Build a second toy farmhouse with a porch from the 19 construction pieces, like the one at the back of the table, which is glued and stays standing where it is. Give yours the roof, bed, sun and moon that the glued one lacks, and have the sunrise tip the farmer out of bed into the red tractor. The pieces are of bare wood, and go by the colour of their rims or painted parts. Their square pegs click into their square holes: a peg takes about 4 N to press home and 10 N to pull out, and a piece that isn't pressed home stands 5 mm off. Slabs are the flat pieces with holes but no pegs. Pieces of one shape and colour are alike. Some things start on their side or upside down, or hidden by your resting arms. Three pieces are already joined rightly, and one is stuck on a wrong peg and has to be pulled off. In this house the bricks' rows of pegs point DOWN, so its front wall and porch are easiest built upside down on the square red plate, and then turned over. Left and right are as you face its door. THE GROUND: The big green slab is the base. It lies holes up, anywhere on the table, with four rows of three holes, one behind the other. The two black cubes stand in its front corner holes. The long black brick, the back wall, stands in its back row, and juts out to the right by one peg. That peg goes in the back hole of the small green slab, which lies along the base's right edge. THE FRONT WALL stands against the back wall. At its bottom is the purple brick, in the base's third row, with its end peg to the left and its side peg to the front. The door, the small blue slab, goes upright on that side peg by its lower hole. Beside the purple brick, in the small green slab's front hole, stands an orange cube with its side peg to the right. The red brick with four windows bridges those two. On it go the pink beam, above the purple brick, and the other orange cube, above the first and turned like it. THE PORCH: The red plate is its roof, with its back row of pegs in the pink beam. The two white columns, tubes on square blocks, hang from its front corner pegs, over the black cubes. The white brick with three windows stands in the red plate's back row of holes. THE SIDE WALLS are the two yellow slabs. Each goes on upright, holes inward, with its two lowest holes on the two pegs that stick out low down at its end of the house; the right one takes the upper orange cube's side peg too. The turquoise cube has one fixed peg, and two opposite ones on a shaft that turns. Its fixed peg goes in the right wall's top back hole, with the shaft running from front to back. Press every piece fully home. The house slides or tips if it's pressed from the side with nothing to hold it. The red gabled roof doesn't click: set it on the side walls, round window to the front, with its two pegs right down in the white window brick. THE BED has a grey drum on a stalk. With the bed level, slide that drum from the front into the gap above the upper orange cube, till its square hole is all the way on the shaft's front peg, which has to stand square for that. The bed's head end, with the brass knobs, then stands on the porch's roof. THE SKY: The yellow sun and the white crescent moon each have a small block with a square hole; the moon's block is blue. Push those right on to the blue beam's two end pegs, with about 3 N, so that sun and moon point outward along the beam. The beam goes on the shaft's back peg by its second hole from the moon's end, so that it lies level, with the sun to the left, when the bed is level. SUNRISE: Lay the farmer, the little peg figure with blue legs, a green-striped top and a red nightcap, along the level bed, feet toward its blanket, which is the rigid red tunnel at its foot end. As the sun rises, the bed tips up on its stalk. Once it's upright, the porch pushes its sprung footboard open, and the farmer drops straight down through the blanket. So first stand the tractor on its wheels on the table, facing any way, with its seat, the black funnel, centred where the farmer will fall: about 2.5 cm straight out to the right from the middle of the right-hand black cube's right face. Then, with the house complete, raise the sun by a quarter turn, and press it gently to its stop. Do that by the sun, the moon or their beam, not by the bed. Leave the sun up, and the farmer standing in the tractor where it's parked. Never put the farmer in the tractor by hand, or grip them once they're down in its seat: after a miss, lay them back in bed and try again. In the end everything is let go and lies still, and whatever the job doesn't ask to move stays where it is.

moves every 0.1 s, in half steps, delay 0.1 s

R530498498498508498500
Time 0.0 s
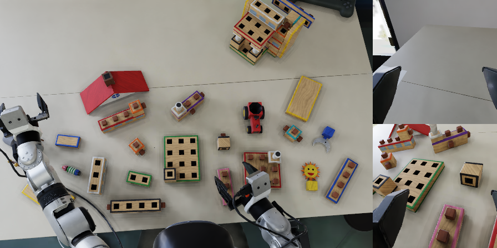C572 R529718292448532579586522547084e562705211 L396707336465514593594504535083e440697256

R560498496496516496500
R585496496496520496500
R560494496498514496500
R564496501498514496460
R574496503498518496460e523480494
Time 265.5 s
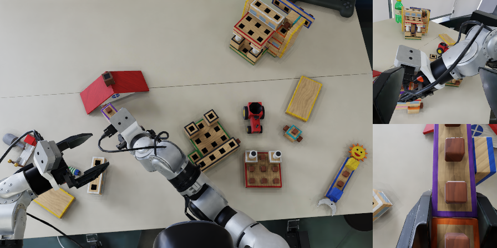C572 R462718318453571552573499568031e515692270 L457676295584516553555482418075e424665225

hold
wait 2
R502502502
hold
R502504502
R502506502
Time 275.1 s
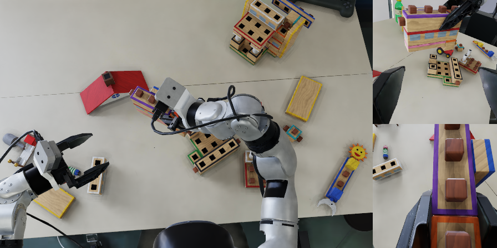C572 R494679317438571534547499588031e549663285 L457676295584516553555482418075e424665225

R557480488498490504490
R555484486500490504490
R567490487498492504490e573480459
R585488488502492504490e588476444
R555492488500492504490
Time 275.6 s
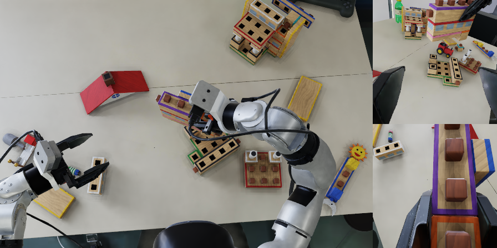C572 R510677313436572529540499591031e564660278 L457676295584516553555482418075e424665225

R547494485502488506490
R563500485500490506490
R585500486504494506490
R557496490504494506490
R551500488506490506490
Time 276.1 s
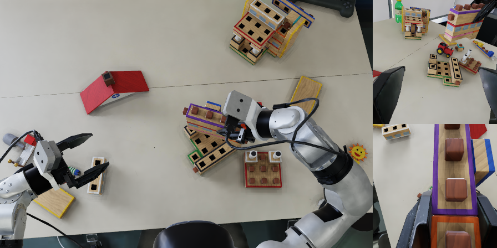C572 R521679308433571522532501595031e576658268 L457676295584516553555482418075e424665225

R561506486504490506490
R581514486506494504490
R555502490506494504490
R553506488508492505490
R557512486508492505490
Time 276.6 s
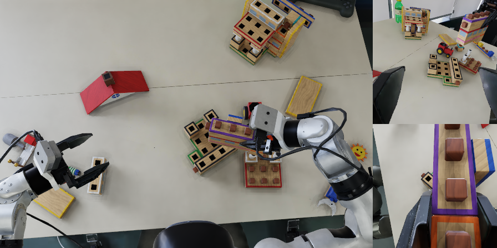C572 R533684303430570515523503597031e583659256 L457676295584516553555482418075e424665225

R573524483508494503490
R553508492510494503490
R549514490508494505490
R553526488508494505490
R566540481506494502490
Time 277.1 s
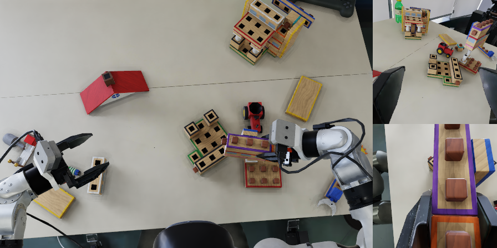C572 R545692296427568508514503599031e585657248 L457676295584516553555482418075e424665225

R549522492508496501490
R547528491508496501490
R551540488506496498490
R557554482504496498490
R547540489504496496490
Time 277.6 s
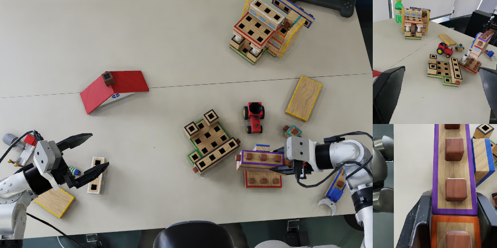C572 R552701292425566504506501600031e585657246 L457676295584516553555482418075e424665225

R541534493504498496490
R536532495504500494490
R535532493502502494490
R532526496504502494490
R530522498504502494490
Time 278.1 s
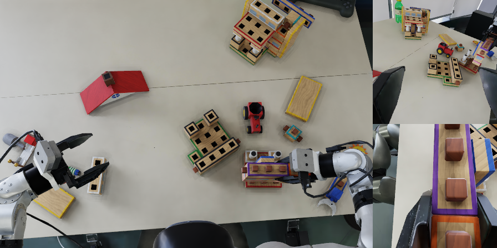C572 R556710288424564499500501600031e586662247 L457676295584516553555482418075e424665225

R528518500502504494490
R528514502503504492490
R526514502503504492490
R528514502502504494490
R526514500500506494490
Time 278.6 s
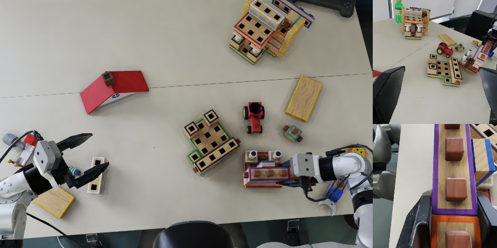C572 R557714286424564498497499600031e586664248 L457676295584516553555482418075e424665225

R526512502498508494490
R524512500497508492490
R524502506501508492490
R523500508503508492490
R521498508500508494490
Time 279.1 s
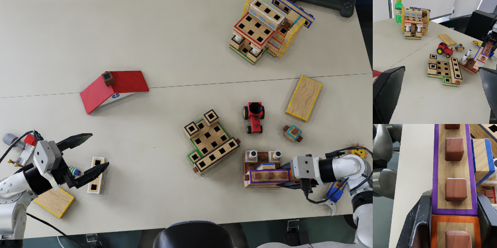C572 R558716286424564497496500600031e586665248 L457676295584516553555482418075e424665225

R522498506500506494490
R516498507502506496490
R510496507
R506496504
R502496502
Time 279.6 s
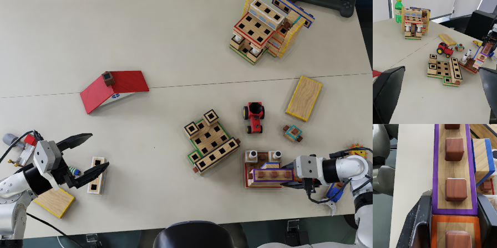C572 R560716286425566500500500600031e586665248 L457676295584516553555482418075e424665225

hold
hold
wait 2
R496502498498500500490
R492504497
R492506497
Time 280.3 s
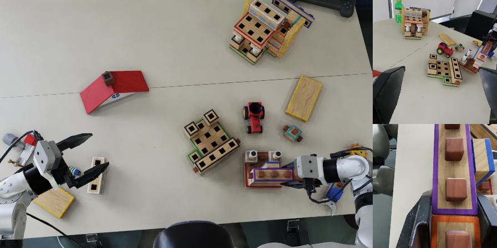C572 R560715286425566500500499600031e586665248 L457676295584516553555482418075e424665225

R498510498
R500512498
R502512498
R500510498
R500508498
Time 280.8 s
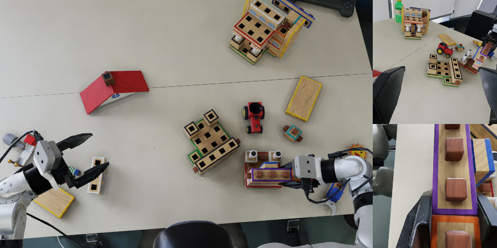C572 R560716286425566500500500600031e586665248 L457676295584516553555482418075e424665225

R500506498
R500506498
R500506498
R500504498
hold
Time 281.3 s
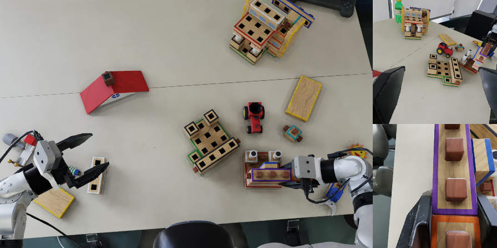C572 R560717286425566500500500600031e586665248 L457676295584516553555482418075e424665225

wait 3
R500502500
R500504502
R500506502
R502506502
R502504502
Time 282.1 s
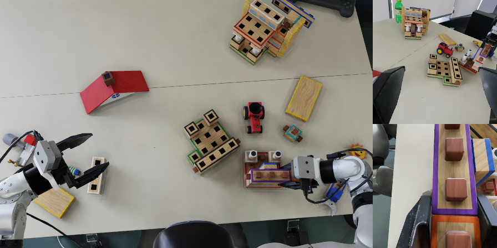C572 R559718286425566500500500600031e586666248 L457676295584516553555482418075e424665225

R502506500
R500504496
R498502494
R500500498
R502500502
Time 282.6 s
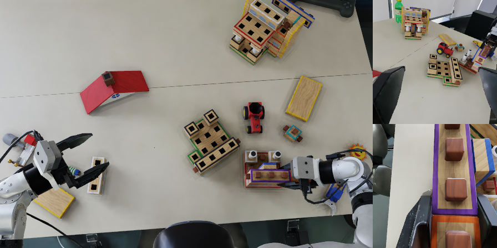C572 R559719286425566500500500600031e586666248 L457676295584516553555482418075e424665225

R508502501
R512500501
R508498495
R503500490
R496502494
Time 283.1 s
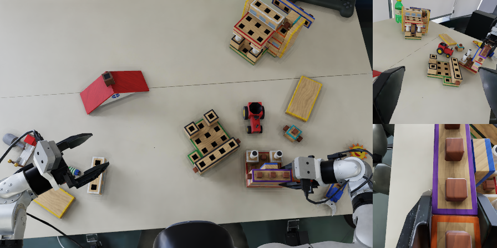C572 R560719286425566501500499600031e586667248 L457676295584516553555482418075e424665225

R496504502
R500510500496500498490
R502516496494500496490
R505520490492500495490
R507524486490502495490
